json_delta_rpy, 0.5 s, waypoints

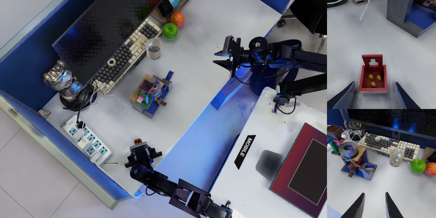R 340 -204 285, 85 26 -46, 29 -96 -1, 28. L 459 228 15, 66 -57 -50, -66 -76 0, 55. Camera 269 337 1332, 14 -23 -96, -86 -50 0

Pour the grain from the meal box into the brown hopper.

{"right": {"position": {"x": -0.1, "y": -0.1, "z": 0.1}, "rotation": {"roll": 0.0, "pitch": 0.1, "yaw": 0.0}, "grip": 0.31}, "left": {"position": {"x": 1.9, "y": 1.0, "z": -0.6}, "rotation": {"roll": 0.1, "pitch": 0.1, "yaw": 0.8}, "grip": 0.23}}
